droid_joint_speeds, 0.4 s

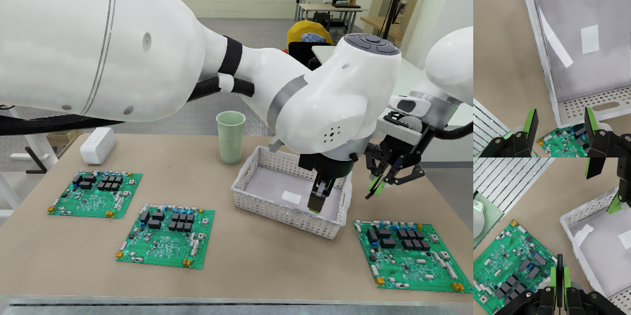R joints 49 -25 -44 -141 7 109 -119, 359 -307 134, -28 36 -89, 79 61 0, 7. L joints -73 16 13 -102 4 125 -120, 332 -171 131, 16 -6 -98, 85 -50 17, 60. Camera -66 23 559, 78 -2 -62, -1 -100 2

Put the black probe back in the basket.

[0.22, 0.34, 0.00, 0.20, 0.31, 0.14, 0.06, 1.00, 0.04, -0.23, 0.05, -0.31, 0.00, 0.03, -0.05, 0.28]
